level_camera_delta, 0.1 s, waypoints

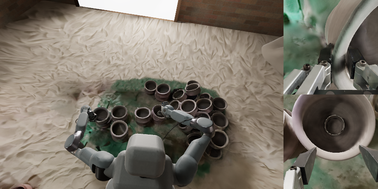R 234 1369 693, -3 93 37, 100 0 8, 65. L -476 1450 641, 3 99 11, 60 -10 80, 18. Camera 1626, 1 83 56, 100 -1 0

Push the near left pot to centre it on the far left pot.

R500501501501499500501 L502499502501501501487
